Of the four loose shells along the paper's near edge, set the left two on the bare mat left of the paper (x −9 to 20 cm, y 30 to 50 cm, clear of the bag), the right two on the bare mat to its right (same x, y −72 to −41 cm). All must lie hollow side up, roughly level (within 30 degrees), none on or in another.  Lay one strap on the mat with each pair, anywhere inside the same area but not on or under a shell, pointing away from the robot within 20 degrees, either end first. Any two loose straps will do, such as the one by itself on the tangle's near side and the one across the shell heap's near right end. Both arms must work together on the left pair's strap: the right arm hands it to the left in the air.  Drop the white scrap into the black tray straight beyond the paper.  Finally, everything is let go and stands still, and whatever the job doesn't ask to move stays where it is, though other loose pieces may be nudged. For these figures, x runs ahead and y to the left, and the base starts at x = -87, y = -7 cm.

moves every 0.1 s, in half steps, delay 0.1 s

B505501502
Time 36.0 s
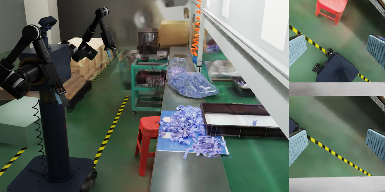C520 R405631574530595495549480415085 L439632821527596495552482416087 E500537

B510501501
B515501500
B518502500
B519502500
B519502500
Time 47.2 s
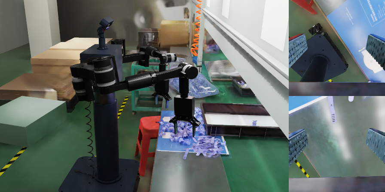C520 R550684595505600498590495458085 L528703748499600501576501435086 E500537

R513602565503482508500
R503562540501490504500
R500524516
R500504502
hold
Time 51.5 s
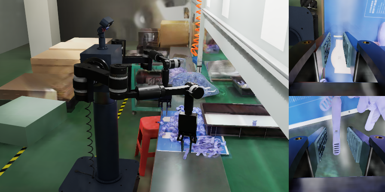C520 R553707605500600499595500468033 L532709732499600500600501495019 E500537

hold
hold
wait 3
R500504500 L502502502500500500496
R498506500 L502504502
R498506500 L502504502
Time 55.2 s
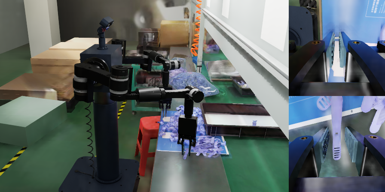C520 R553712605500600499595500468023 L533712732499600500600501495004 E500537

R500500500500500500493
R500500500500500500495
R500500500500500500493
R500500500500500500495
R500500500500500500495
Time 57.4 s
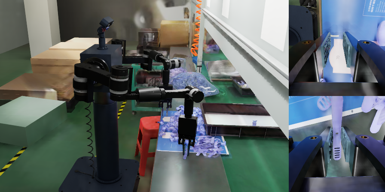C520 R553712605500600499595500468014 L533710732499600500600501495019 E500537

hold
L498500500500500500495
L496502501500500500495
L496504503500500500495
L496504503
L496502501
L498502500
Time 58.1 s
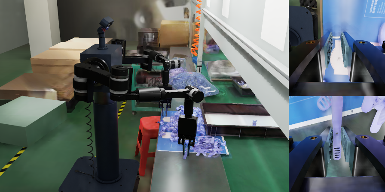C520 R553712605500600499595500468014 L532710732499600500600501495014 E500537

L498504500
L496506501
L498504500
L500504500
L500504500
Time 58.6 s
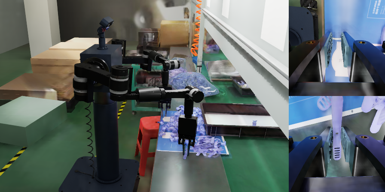C520 R553712605500600499595500468014 L532711732499600500600501495014 E500537

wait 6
L500502500
hold
hold
hold
hold
hold
L500500500
L500500500500500500495
L500500500500500500495
L500500500500500500495
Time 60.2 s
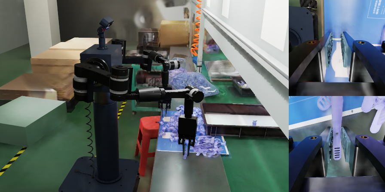C520 R553712605500600499595500468014 L532712732499600500600501495011 E500537

L498500500500500500495
L498500500500500500495
L500500500500500500495
L500500500500500500495
L500500500500500500495
L500500500500500500507
hold
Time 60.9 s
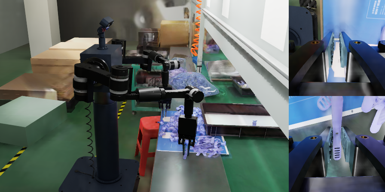C520 R553712605500600499595500468014 L532712732499600500600501495008 E500537

hold
hold
R500488500500500500508 L498500500500500500508
R500478500
R501480494500512500500
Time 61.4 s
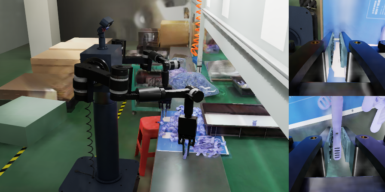C520 R553711605499600499595500468014 L532712732500600500600500495008 E500537

R500484488500524500500
R502492482500532500500 L500490500
R501496480498536500500 L502478502
R501498480498536502500 L508476501500494500500
R501498480500536502500 L516478500500488500500
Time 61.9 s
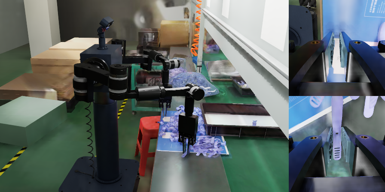C520 R553708602499600499584500445014 L533710732500600499600500496008 E500537

R501500480500538500500 L520482499500486500500
R501500480500538500500 L522486497500488500500
R501498478498538502500 L522486499500486500500
R499498480498538502500 L522486499500480500500
R502498482500536500500 L522486499502480500500
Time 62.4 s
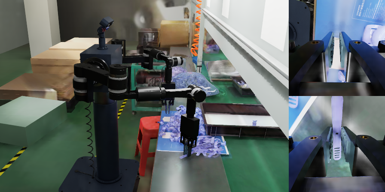C520 R553708596497600499558501419014 L538705732500600499600500509008 E500537

R501498480500538500500 L522486499502484500500
R501498480500538502500 L522486497500484500500
R502498484500538502500 L522486497500484500500
R500496486498538502500 L522486499500484500500
R500496484498536500500 L522486499500484500500
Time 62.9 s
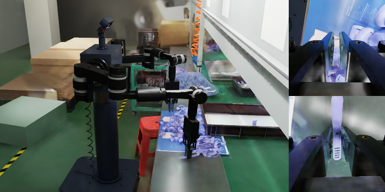C520 R554707591496600499526500403014 L544702731500600500597500525008 E500537

R502498486500536500500 L522486499500484500500
R500498484500538502500 L522486499500484500500
R500502486498532502500 L522486499500484500500
R500508488498526500500 L522486497500484500500
R499516494500514500500 L522484497500484500500
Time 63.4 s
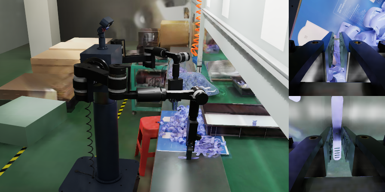C520 R554707588495600500493500400014 L550699731500600500592500539008 E500537

R498524498 L522484499500484500500
R496522501 L522486499500484500500
R498516500 L522486499500484500500
R500508498500500500536 L522486497500484500500
R500502500500500500536 L522486497500482500500
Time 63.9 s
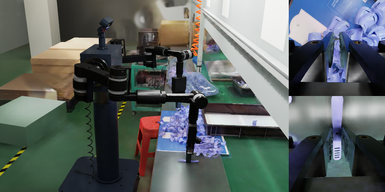C520 R553711587495600500489500401018 L556695731500600499585501553008 E500537

R500500500500500500528 L522486499500482500500
R500500500500500500509 L522486499500484500500
R500490498 L524486499500484500500
R502480500 L524484497502484500500
R502478500 L524484497502482500500
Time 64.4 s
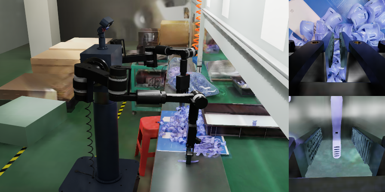C520 R553711587495600500489500401048 L562691730500600499575501566008 E500537

R500480500 L520488497500484500500
R500480500 L520490499500486500500
R500478502 L522488499500484500500
R500478500 L524490497500486498500
R500478500 L524492497500490498500
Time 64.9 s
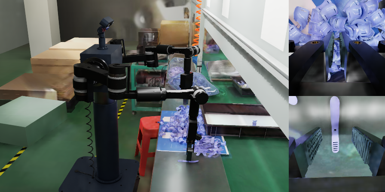C520 R554705586495600500489499401048 L568688730500600500565500576008 E500537

R500484502500498500500 L524492499497494496500
R499492506500494500500 L526492497497498494500
R497494506500492500500 L526496499497500494500
R497494506500492500500 L526496497497500492500
R499494506500492500500 L528496498497500492500
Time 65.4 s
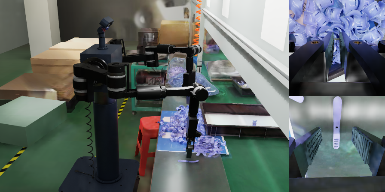C520 R553702587495600500493499400048 L574687729503600498562500579008 E500537

R499494506502492498500 L528498498497500494500
R497494506502492498500 L528500498497500494500
R497492506500492500500 L530498498497500492500
R497492506500492500500 L528498498497500492500
R497494506500494500500 L524498499497500494500
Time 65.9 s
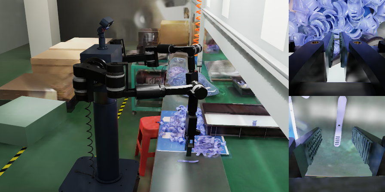C520 R552700589496600500501500400048 L581686728510599495562498579008 E500537

R497494506500494500500 L526498499497500494500
R499494506500492500500 L528498498497500492500
R499494506502492500500 L528500496497500492500
R497494506502492500500 L526500499497500494500
R497494506500492500500 L526498499497500494500
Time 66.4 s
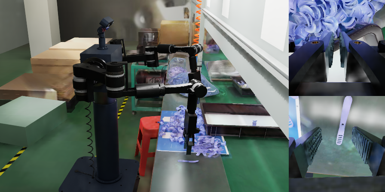C520 R552699591496600500508501400048 L589686728516598492561496579008 E500537

R497494506500492500500 L528498498495500493500
R497494506500492498500 L528498496495500493500
R499494506500494498500 L526498499
R499494506502494500500 L526498499497500494500
R497494506502492500500 L528500496497500492500
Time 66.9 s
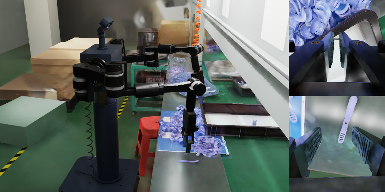C520 R551697593496600500515501401048 L596686728521597489561496579008 E500537

R497492506500492500500 L528500498497500492500
R497494506500492500500 L524498497497500494500
R497494506500492500500 L526498499497500494500
R497494506500492500500 L528498498497500494500
R499494506500492500500 L526498499497500494500
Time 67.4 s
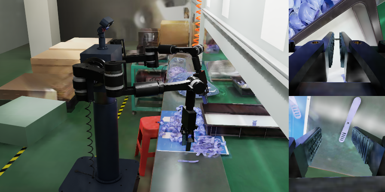C520 R551696594496600500522501402048 L603686727527595486561494579008 E500537

R499494506502494500500 L524498497497500494500
R499496504 L514500498
R499496504500494498500 L504500497500500498540
R499494504500492498500 L500500498500500498540
R497494506500492500500 L502498500500500500533
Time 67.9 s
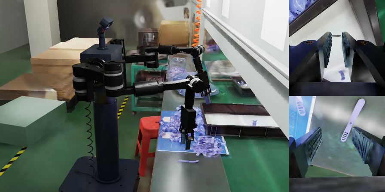C520 R550695595497600501527502404048 L607686727530594485560493580026 E500537

R497494506500494500500 L502498500500500500513
R499494506500494500500 L498494500
R499496504 L494488501
R499498504500496500500 L494486501
R499498504 L496486503
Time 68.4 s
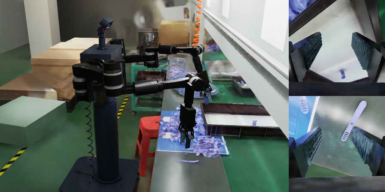C520 R550693596497600501532502405048 L607684727531594485560493579048 E500537

R498496502502496500500 L496488501
R498496502 L498490502
L498492502
R500498502500498500500 L498492500
L498492500
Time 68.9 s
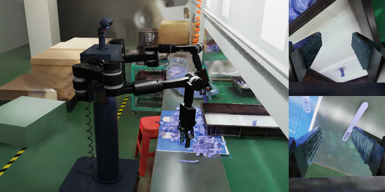C520 R549693597497600501535502406048 L606682727531594485560493579048 E500537

R498498502500498500500 L498494500
L498494500
L498494500
R500498502500498500500 L498496500
L498496502
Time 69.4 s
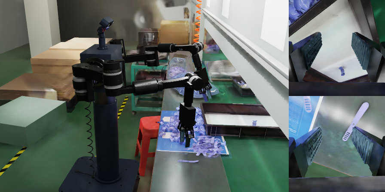C520 R549692597497600501536502407048 L606680727531594485560493579048 E500537

L498494502
R498500502500498500500 L498494500
L498496500
R500498502500496500500 L498496500
L498494500
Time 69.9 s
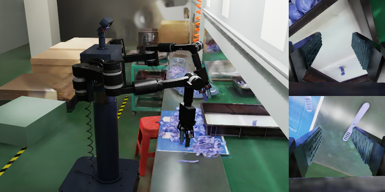C520 R549692598497600501537502407048 L605679727531594485560493579048 E500537

L498494500
R498498502 L500494502
L498496500
hold
hold
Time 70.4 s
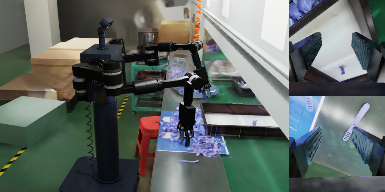C520 R549692598497600501538502408048 L605678727531594485560493579048 E500537

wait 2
R495506539500492498500
R477522632500476498500
R440536732500460498500
R397540777502452498500
R373534750506454499500
